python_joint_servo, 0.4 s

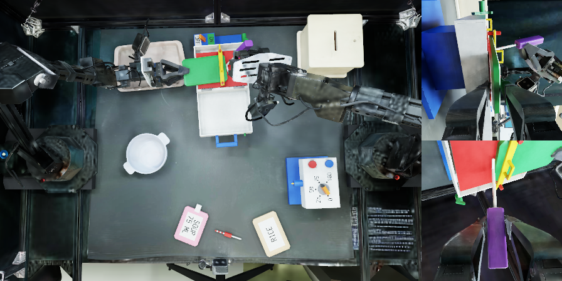R joints -23 2 20 -37 33 -92, 255 -55 188, 54 42 -73, -20 90 38, 20. L joints 54 30 46 49 -82 -101, 237 90 112, 10 -99 2, 1 2 100, 9. Camera -9 5 871, 7 2 -100, -1 -100 -2
right.servo_j([-0.407, 0.030, 0.356, -0.644, 0.581, -1.605])
right.gripper.move(0.020)
left.servo_j([0.941, 0.521, 0.802, 0.847, -1.429, -1.764])
left.gripper.move(0.009)

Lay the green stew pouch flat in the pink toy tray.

right.gripper.move(0.000)
left.servo_j([1.018, 0.472, 0.870, 0.923, -1.456, -1.761])
left.gripper.move(0.000)
